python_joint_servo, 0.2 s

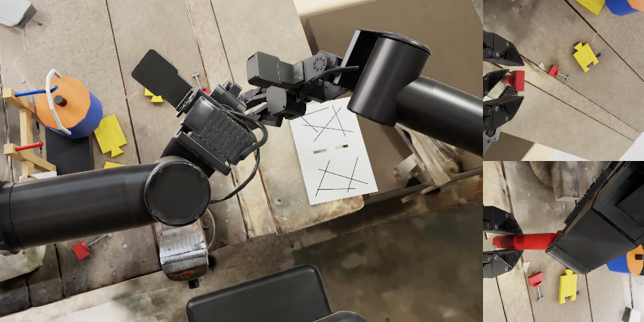R joints -71 -50 71 -105 -46 45 39, 494 -53 108, 15 63 -76, 98 -21 2, 20. L joints -103 26 -102 -120 162 -44 73, 495 -16 200, 50 -9 -86, 48 -80 36, 46. Camera 206 16 890, 24 -6 -97, -26 -97 0
right.servo_j([-1.233, -0.865, 1.237, -1.840, -0.805, 0.791, 0.673])
right.gripper.move(0.020)
left.servo_j([-1.804, 0.459, -1.782, -2.100, 2.831, -0.767, 1.280])
left.gripper.move(0.046)

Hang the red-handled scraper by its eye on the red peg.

right.gripper.move(0.000)
left.servo_j([-1.793, 0.449, -1.791, -2.081, 2.826, -0.760, 1.267])
left.gripper.move(0.042)
